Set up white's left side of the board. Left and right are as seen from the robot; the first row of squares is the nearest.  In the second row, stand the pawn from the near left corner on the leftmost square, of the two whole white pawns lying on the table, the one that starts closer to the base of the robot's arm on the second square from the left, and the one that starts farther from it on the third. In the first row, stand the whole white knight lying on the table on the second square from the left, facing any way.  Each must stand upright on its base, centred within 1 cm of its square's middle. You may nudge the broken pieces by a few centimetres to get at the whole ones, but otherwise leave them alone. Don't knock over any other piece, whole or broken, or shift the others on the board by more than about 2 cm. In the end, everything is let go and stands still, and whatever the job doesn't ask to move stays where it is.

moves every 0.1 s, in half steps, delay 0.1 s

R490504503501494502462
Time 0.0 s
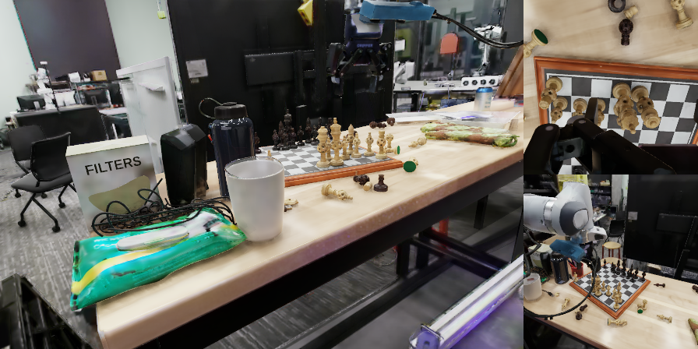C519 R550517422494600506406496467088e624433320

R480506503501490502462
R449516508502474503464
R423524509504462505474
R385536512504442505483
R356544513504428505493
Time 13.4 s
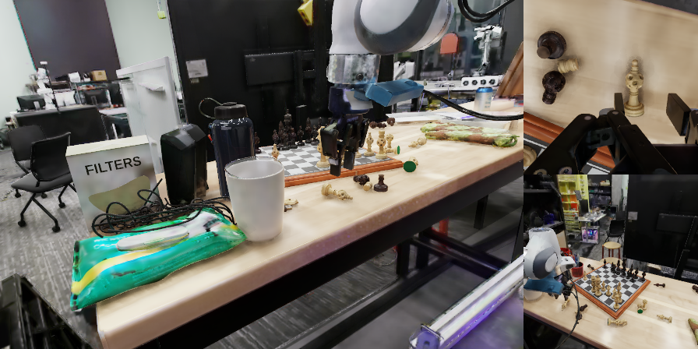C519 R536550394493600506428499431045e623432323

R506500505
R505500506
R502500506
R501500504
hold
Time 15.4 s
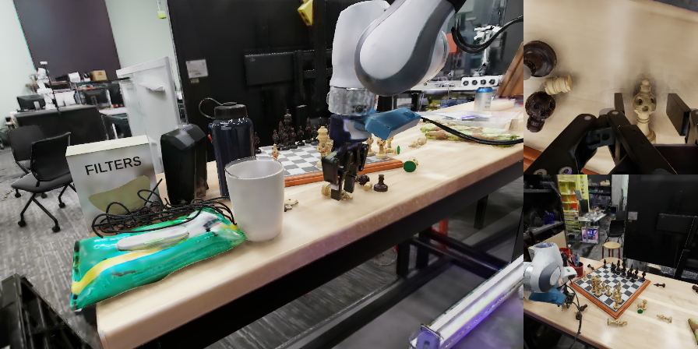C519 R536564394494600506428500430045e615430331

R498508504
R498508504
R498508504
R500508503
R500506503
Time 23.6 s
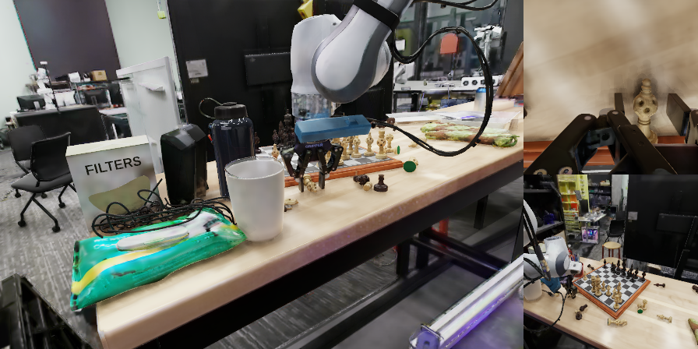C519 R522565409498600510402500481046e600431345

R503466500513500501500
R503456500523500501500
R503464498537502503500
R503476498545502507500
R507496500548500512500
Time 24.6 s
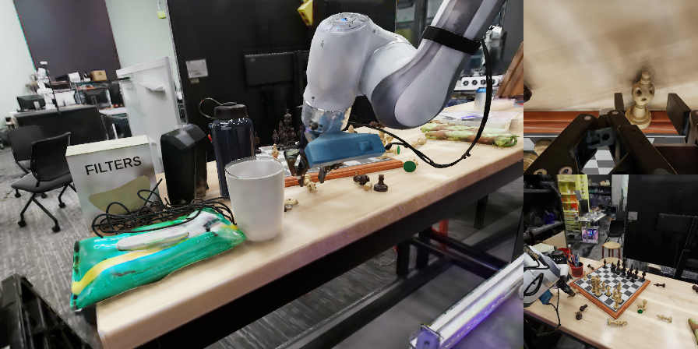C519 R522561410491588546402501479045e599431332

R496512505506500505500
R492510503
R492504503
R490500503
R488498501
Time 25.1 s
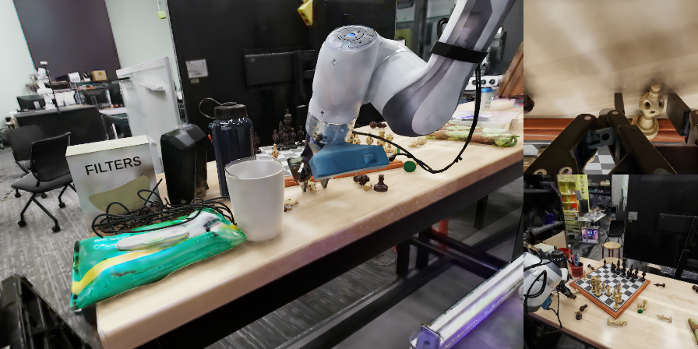C519 R523564410491587549402502479045e596432331

R488496501
R488496501
R487496502
R490496503
R491496501
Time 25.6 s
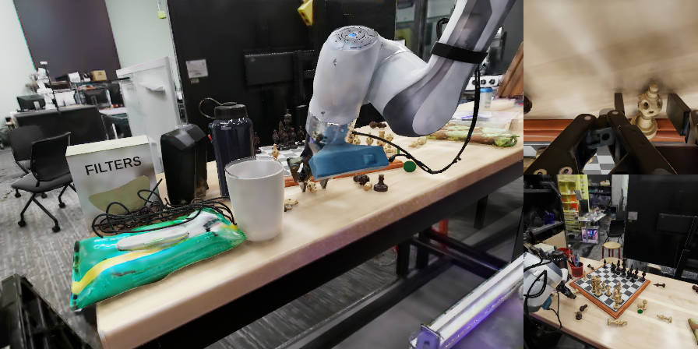C519 R523564410490586549402501479045e595432331

R494498502
R496498501
hold
hold
hold
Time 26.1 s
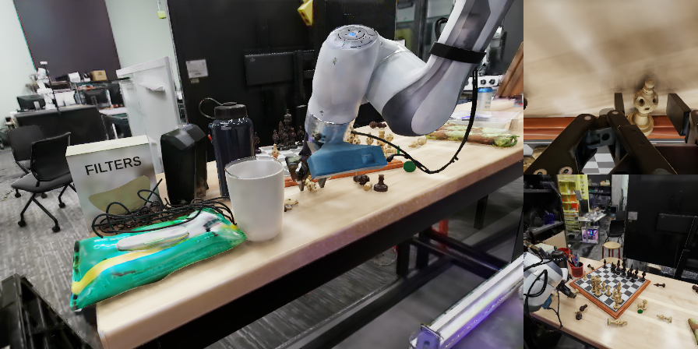C519 R522564411489586549402500479045e595432331

hold
R500502500499500498460
R500500500499500498460
R500500500499500498460
R502502499499500498468
R502502499499500498477
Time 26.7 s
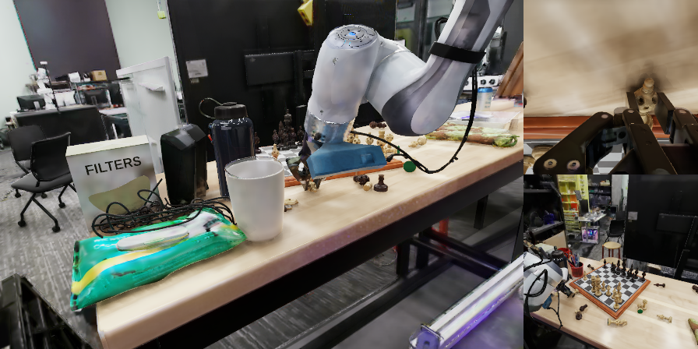C519 R522564411489586550402500479022e595432331

R502502499499500498481
R502492499499500498481
R502484499499500498481
R500466497
R502450496
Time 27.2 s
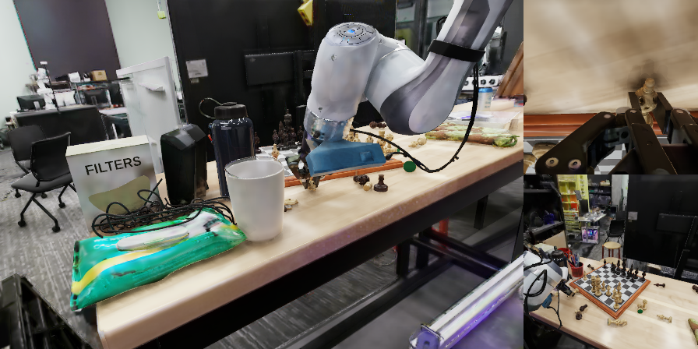C519 R521562411489586549402499479020e596432330

R505442496
R509438496
R512454496
R514472495
R516488495
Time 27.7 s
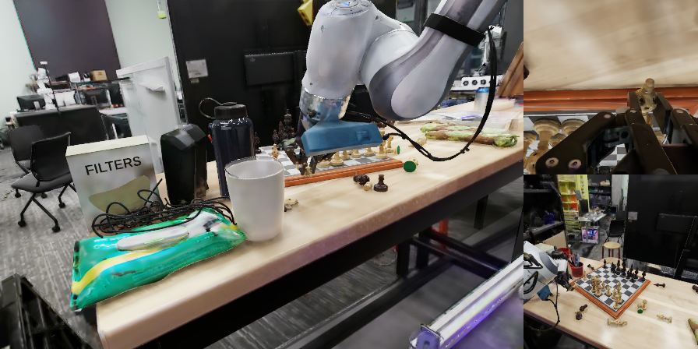C519 R520554411489587548402499479020e603431327

R516496495
R515498497
R513496498
R510496497
R508496497
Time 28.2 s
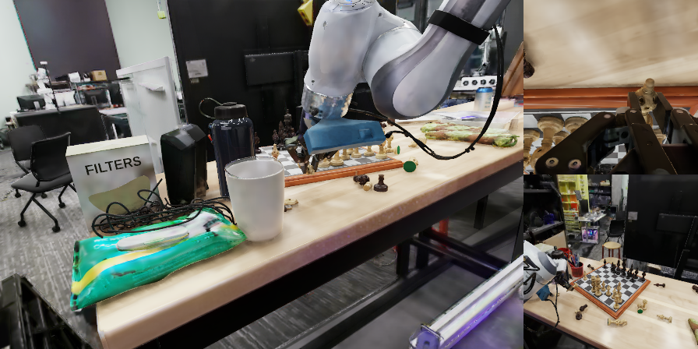C519 R521553411489587549402500479020e604431325

R504496499
hold
hold
hold
hold
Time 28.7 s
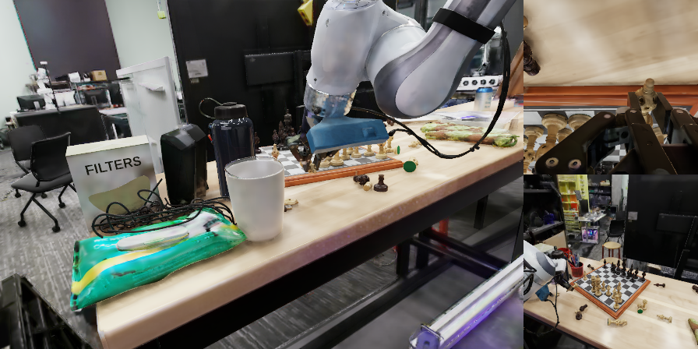C519 R522553410490586549402500479020e605432324

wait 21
R501488502498502501490
R500476503
R494460512486506501490
R490450520474508502490
R482446533454516504490
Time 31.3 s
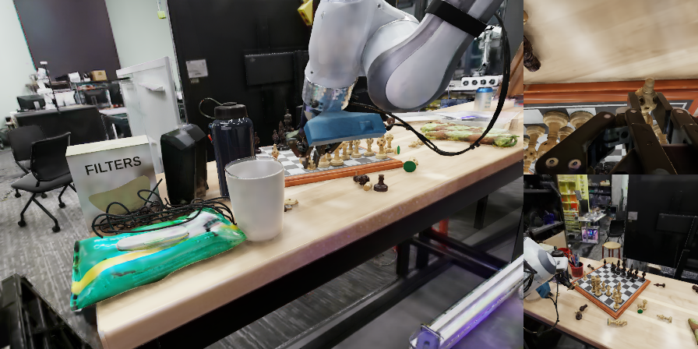C519 R522550412490588546402499481020e606431326

R475454540438520506490
R470464547424526511490
R463472551416528514490
R460476554413532514490
R459476552411534513490
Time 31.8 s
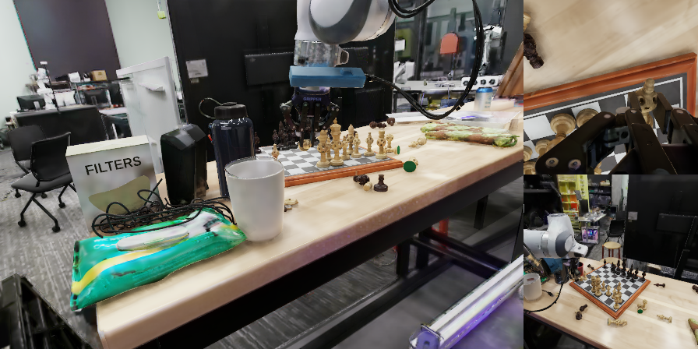C519 R521540419489599508401489501020e608430339

R458476548408534510490
R461474545409534507490
R466480549409528504490
R472484553408524503490
R474496563414516508490
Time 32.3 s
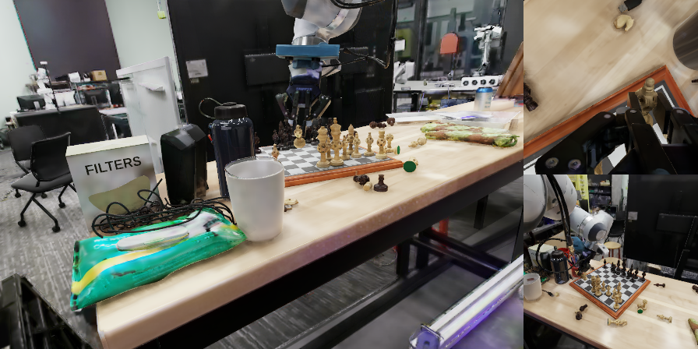C519 R517535425479587455404492528020e597435363

R475506575421510513490
R477522584431506518490
R478532585438504520490
R481550576453502517490
R483564562463502514490
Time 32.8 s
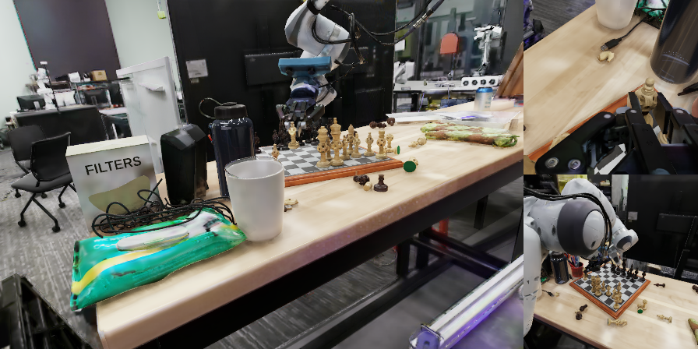C519 R515538435467554423407496537020e588451390

R486564542478500506490
R487556527487500502490
R490536517494500499490
R491518511
R494508509
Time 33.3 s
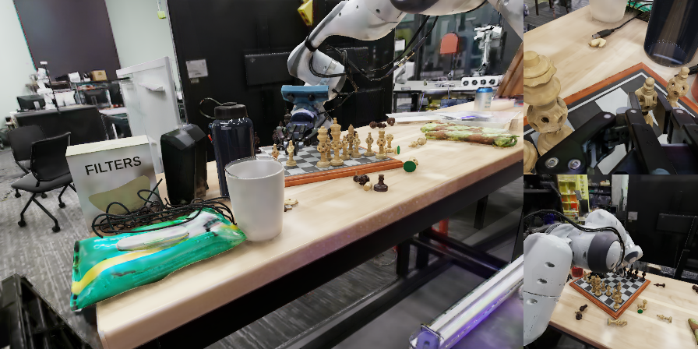C519 R513550441465542416407495537020e585466403

R499506508
R499504508
R500502507
R500500507
R500500507
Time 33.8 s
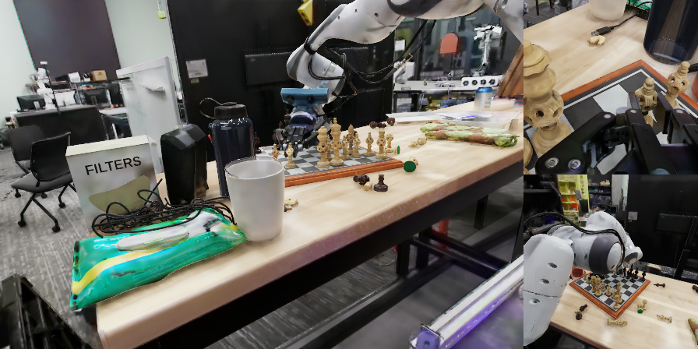C519 R513552441465542416407495536020e585468404

R500500507
R500500507
R500500507
R499500506
hold
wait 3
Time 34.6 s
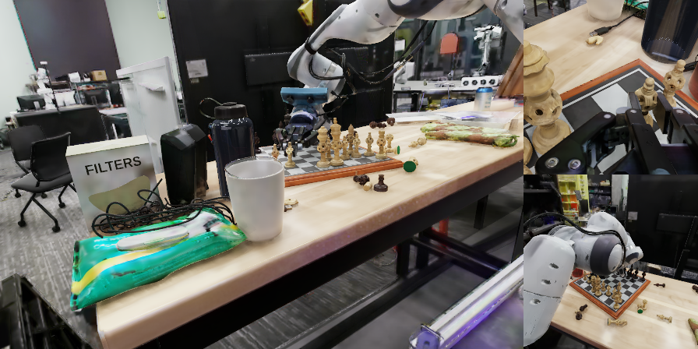C519 R513551442464542417407496538020e585468404

hold
R503504500
R503502500
hold
hold
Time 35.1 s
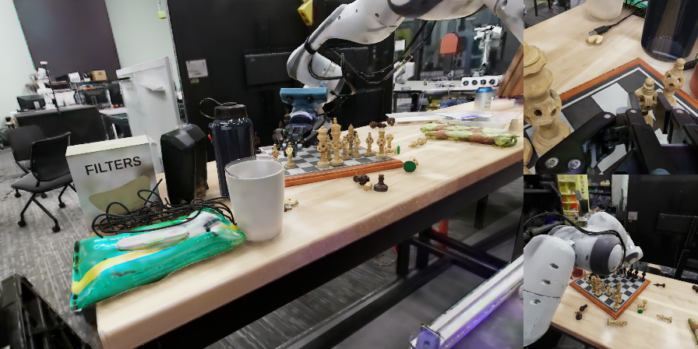C519 R513552442464542417407497538020e585468404

hold
hold
R500500497500500500514
R500500497500500500511
R500500497500500500511
hold
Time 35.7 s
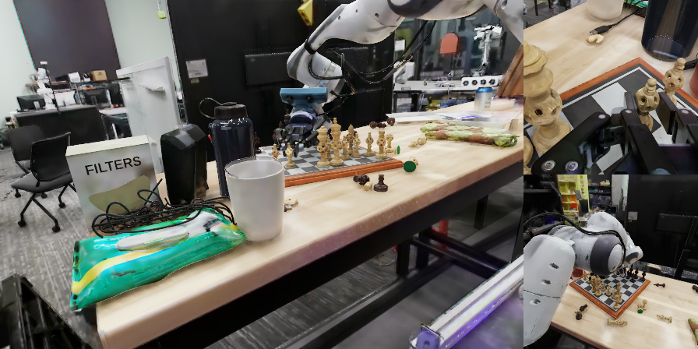C519 R513552442465542417407497538029e585468404

R502496503
R504492509
R509486516
R511480522
R516472528
R518468529
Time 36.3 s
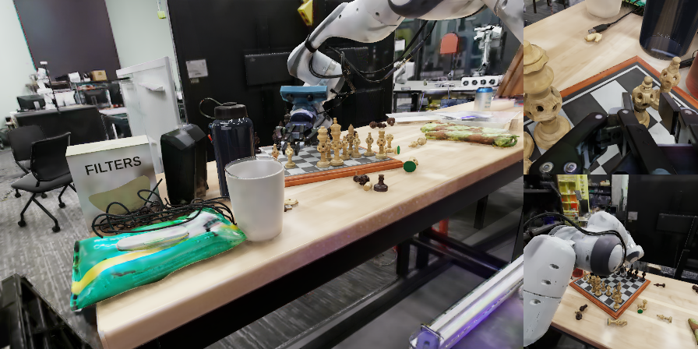C519 R513551443464543417408496538031e585468405

R526460533
R530456535
R552434534503500500500
R572414534506500501500
R602402522510504500505
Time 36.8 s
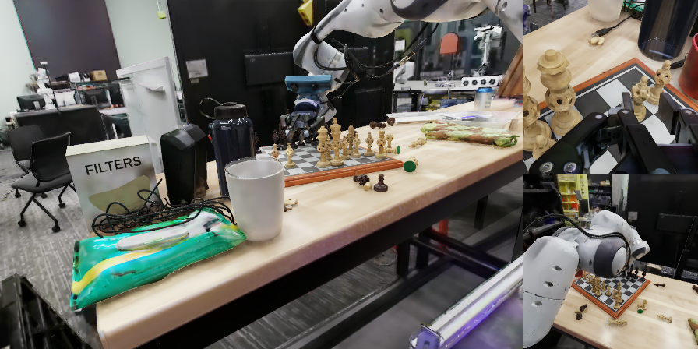C519 R518543450463544418408496539031e589468406

R627394509512506499505
R653410493512508499500
R673432476509510499500
R683462466505514496500
R685482459500516497500
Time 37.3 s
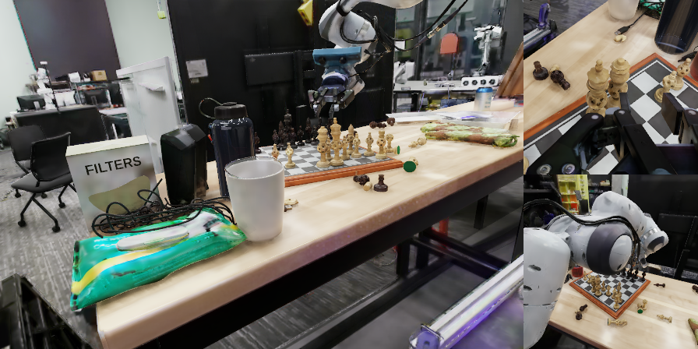C519 R539530456461551423410496543036e597459401

R683500456496520495500
R679510457495522496500
R670532455494518499500
R663550456495514504500
R644574452498506507500
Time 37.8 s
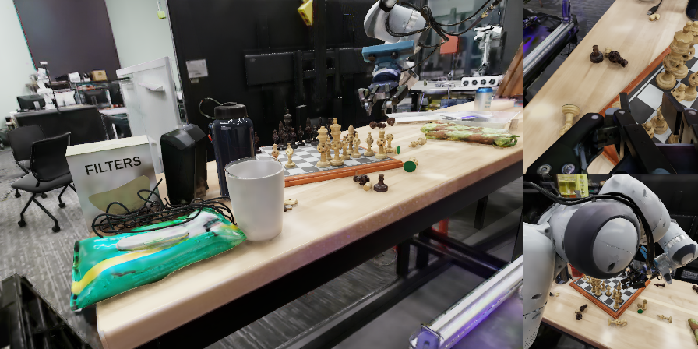C519 R577532454455553428417504556036e608450395

R628592451500502510500
R592596450503498510500
R566594452503494510500
R533572456503494510500
R510550463504494509500
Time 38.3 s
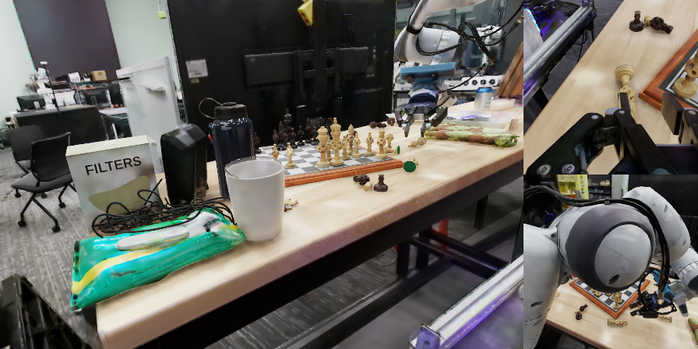C519 R599548447452551429419504558036e614451396

R500526473503496508500
R499508481505496506500
R498500487505496506500
R499498488505496506500
R499498488504496505500
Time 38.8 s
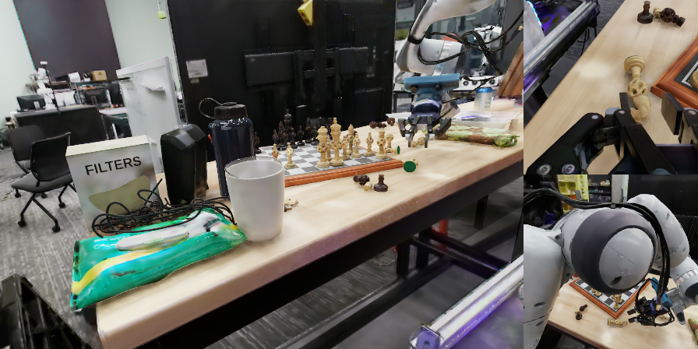C519 R599553444452550428418503557036e614452397

R499498488504496505500
R500498490
R500496493
R501496494
R502494496
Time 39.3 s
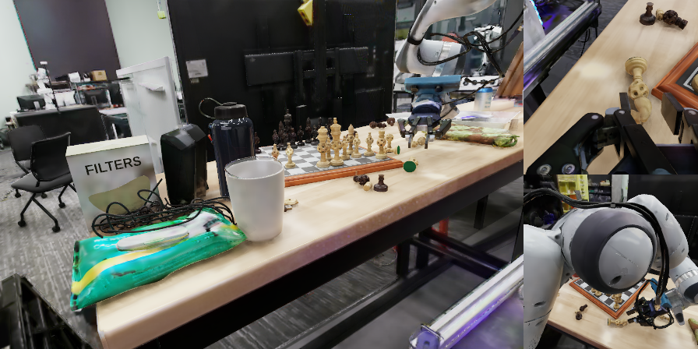C519 R599554443452549428417501556036e614452397

R502496499
R502498499
hold
hold
hold
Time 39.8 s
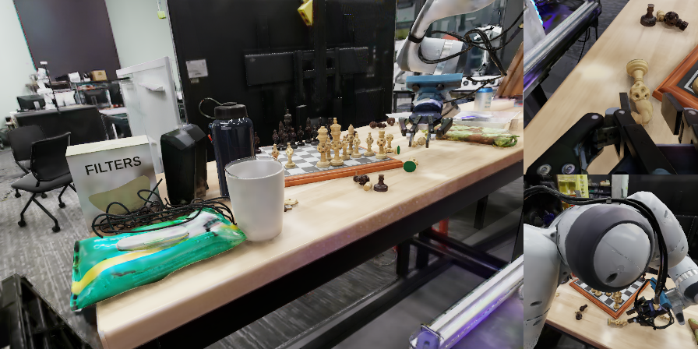C519 R599553443452550428417500556036e614451396

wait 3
R494508495500508500500
R486516488500516500500
R476524478500518500500
R464528471500520500500
R462524471498516501500
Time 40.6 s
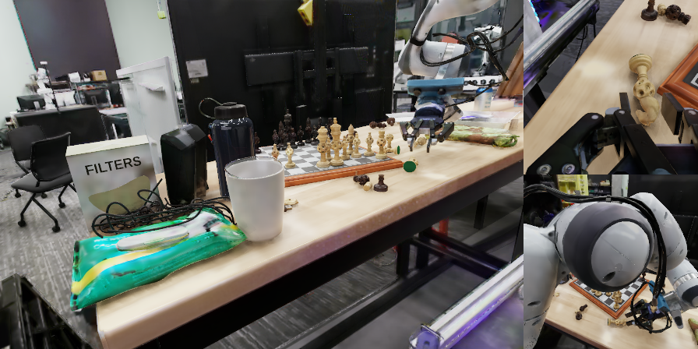C519 R599556441450551430419501558036e614450395

R461520474498514501500
R471514477498510501500
R479510478500510503500
R484506482501510502500
R485506483501510502500
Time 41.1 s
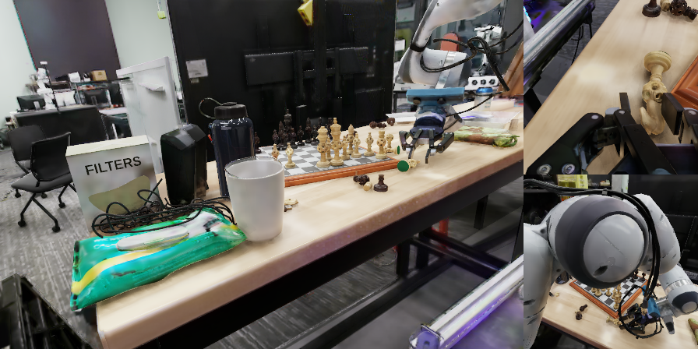C519 R596561435449551431420502560036e613449393

R483502487501508504500
R481502491501508504500
R482500496501506504500
R482500499501506504500
R482498503501506504500
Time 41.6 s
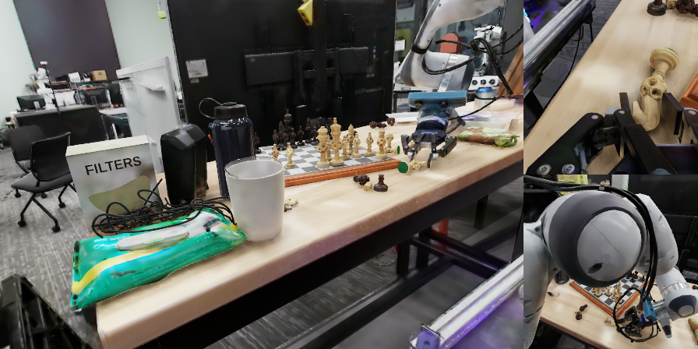C519 R596563432448551431421502561036e613448392

R484496505502506503500
R485494506502506503500
R485494506502508503500
R485494506501508504500
R488494504501506504500
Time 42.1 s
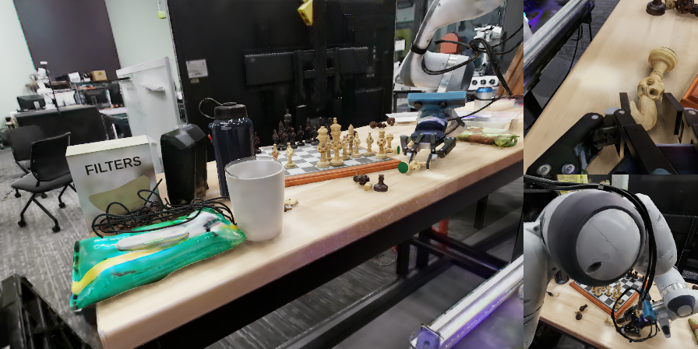C519 R595564432448551431421502561036e613448392

R492496503
R497498502
hold
hold
hold
